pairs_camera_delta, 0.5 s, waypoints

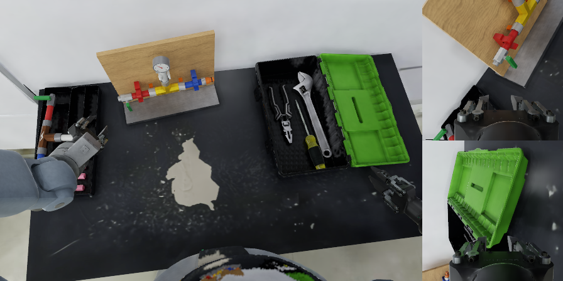R 445 92 878, -39 -55 74, 16 75 64, 36. L -308 -50 885, 1 -45 89, 64 69 34, 40. Camera 940, 0 -34 -94

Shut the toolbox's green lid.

R: position x=-1 y=+1 z=+4 rotation rx=+0.0 ry=+0.0 rz=-0.1 grip=+1 | L: position x=+0 y=+0 z=+0 grip=+1
